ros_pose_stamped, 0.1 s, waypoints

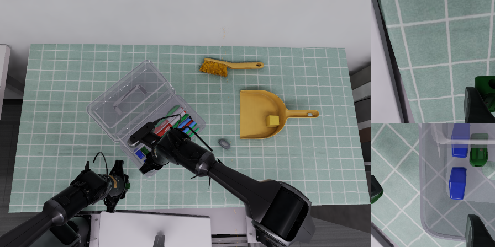R 205 51 97, -7 20 -98, 65 -73 -19, 27. L 123 155 60, -3 -17 -99, 99 -14 -1, 18. Camera 147 12 868, 21 -6 -98, -1 -100 6
right_pose: {position: {x: 0.2047, y: 0.0507, z: 0.0967}, orientation: {x: -0.931, y: -0.350, z: -0.003, w: 0.106}}
right_gripper: {position: 0.0268}
left_pose: {position: {x: 0.1231, y: 0.1553, z: 0.0605}, orientation: {x: 0.751, y: 0.655, z: -0.066, w: 0.054}}
left_gripper: {position: 0.0183}

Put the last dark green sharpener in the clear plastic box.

right_pose: {position: {x: 0.2282, y: -0.0397, z: 0.1073}, orientation: {x: -0.921, y: -0.384, z: 0.002, w: 0.062}}
right_gripper: {position: 0.0264}
left_pose: {position: {x: 0.1576, y: 0.1200, z: 0.0991}, orientation: {x: 0.828, y: 0.558, z: -0.056, w: 0.030}}
left_gripper: {position: 0.0000}
